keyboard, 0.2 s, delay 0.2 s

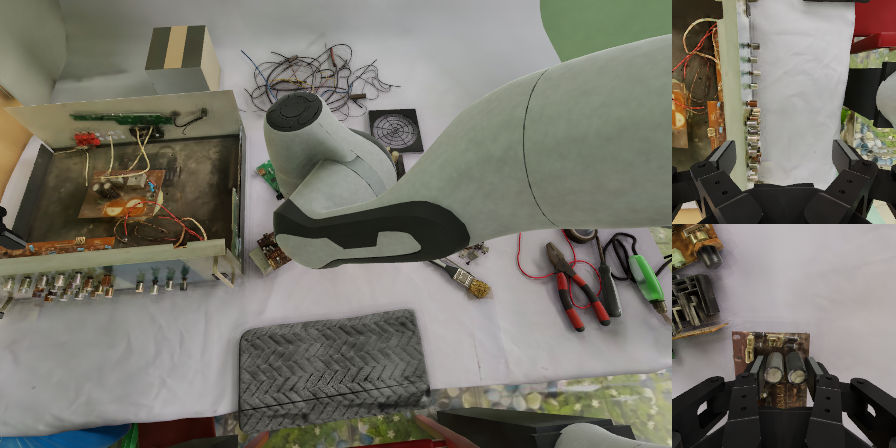R -42 646 304, 2 100 1, 53 -1 -85, 34. L -410 424 129, -1 100 -4, 11 -4 -99, 85. Camera 723, 0 90 43, 100 0 0

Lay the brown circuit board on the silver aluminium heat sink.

R> x34
